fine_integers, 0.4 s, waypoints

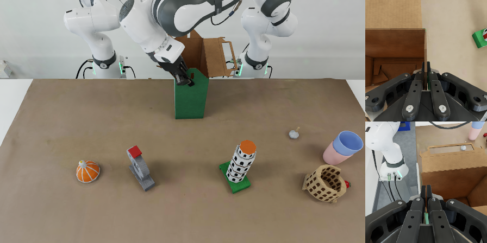R 176 -38 357, 7 82 -57, 99 -10 -2, 4. L 407 23 229, -1 55 -84, 100 2 -1, 4. Camera 1045 -31 878, -58 3 -81, 2 100 2
17594,-3817,35726,-17341,-15543,-8933,448,40748,2288,22860,-18745,-19028,-5531,407

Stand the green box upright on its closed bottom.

21265,-6200,35494,-17537,-16384,-8566,4550,40453,2222,22270,-18937,-18963,-5296,0
